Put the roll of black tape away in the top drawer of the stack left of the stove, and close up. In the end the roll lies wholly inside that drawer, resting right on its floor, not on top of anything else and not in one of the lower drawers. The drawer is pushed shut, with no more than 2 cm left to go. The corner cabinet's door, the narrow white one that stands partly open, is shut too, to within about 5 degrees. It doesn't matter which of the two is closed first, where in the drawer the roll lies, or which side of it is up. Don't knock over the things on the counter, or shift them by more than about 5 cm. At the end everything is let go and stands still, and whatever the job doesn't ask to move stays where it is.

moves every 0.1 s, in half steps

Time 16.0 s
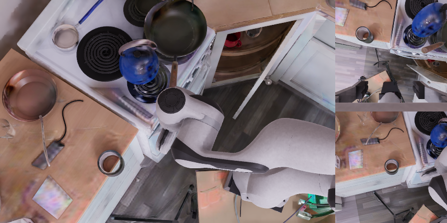C576 R507825316504600499541499591077e609735271

R489514497509496503460
R480526495516492504460
R464550491528486505460
R456570488538482504461
R450586485544480503482
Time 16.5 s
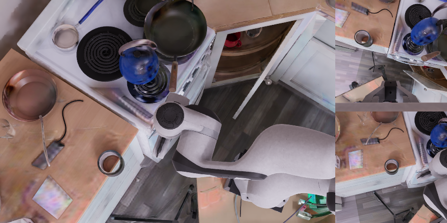C576 R501829315499599513534488593000e606735270

R447592485545480505500
R446592487544480503500
R447590491543480505500
R446590493541478506500
R446590493538478506500
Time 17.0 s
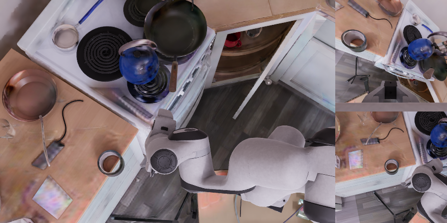C576 R491843312489589544522459588000e589731268

R447592491535478506500
R447588491533478506500
R445584491530476507500
R443582490528474508500
R445582491526474508500
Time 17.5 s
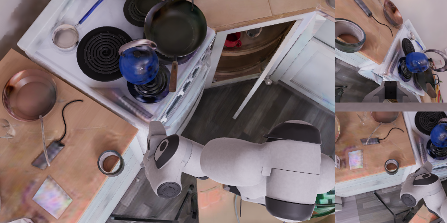C576 R485857311475572565510435575000e568731274

R446586490524472509500
R453590491523470508500
R459594491521470507500
R469598489520468505500
R476598491520466505500e384578624
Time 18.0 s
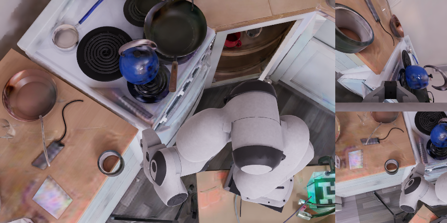C576 R478870312457555571499420561000e549737298

R481598493523466505500e387586600
R486596497526464505500
R486596497526464505500
R489596497526464505500
R490596499526464505500
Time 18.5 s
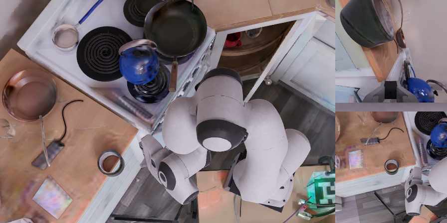C576 R476884312438539568489410542000e532751311

R490596499526464505500
R490596499527462504500
R489596500530462504500e404610485
R486598503531464505500e403612462
R482592502530464507500
